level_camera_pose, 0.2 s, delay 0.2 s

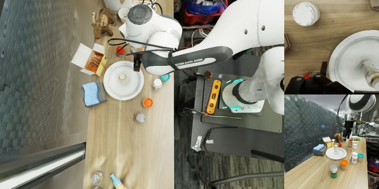R -24 781 302, -4 100 -1, -10 -1 -99, 78. Camera 932, -1 99 17, 100 1 0
R494695325496600499490499401078

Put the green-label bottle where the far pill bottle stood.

R481697316499600500488500401078
